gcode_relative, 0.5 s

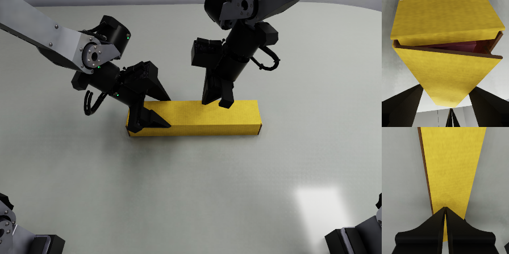R 300 -31 79, 1 37 -93, -100 1 -1, 0. L 290 57 51, 8 -66 -75, 99 -1 11, 64. Camera -88 8 471, 62 -1 -78, -2 -100 0

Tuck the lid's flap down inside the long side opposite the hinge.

T1 G91 G1 X2.5 Y-1.9 Z-17.2
T2 G91 G1 X0.0 Y-2.2 Z7.5 A-0.9 B-0.6 C0.0 S77.1
